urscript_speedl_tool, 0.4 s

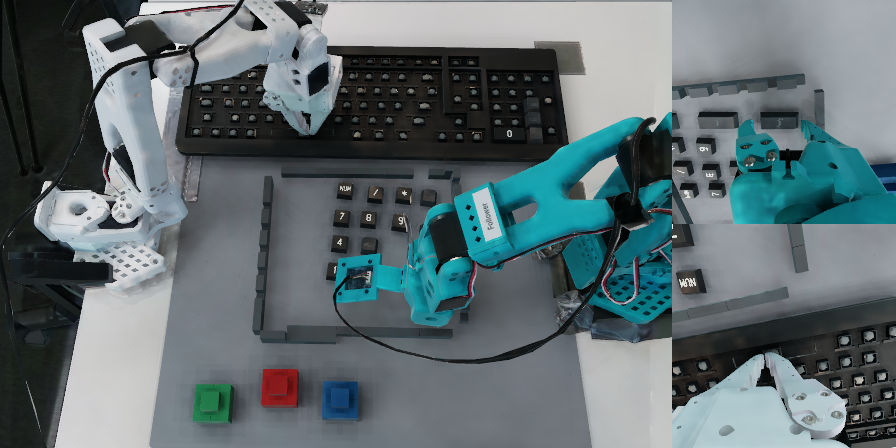R -53 557 381, 0 100 0, -97 0 23, 0. L 77 562 184, -1 100 1, -13 1 -99, 42. Camera 582, -1 91 42, 100 1 0

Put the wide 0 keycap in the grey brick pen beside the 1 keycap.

speedl(in_tool([0.000, 0.000, 0.000, 0.00, 0.00, 0.00]), a=5) # right
rq_move(255) # right
speedl(in_tool([0.002, 0.001, 0.002, 0.00, 0.01, -0.02]), a=5) # left
rq_move(165) # left
